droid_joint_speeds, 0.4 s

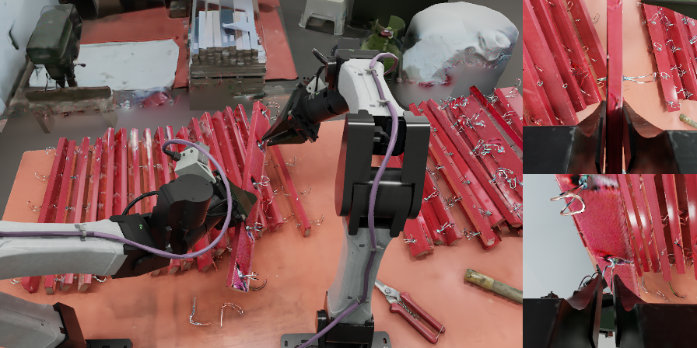R joints -5 106 93 -62 -49 20, 367 -128 205, 22 74 -64, -22 -60 -77, 11. L joints -59 77 34 22 -26 -51, 249 -78 160, 81 -49 -31, -21 -75 63, 15. Camera -182 -95 764, 63 -2 -78, -3 -100 0

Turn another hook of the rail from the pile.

[-0.08, -0.04, -0.22, 0.07, -0.02, 1.46, 0.92, 0.00, 0.00, 0.00, 0.00, 0.00, 0.00, 1.00]
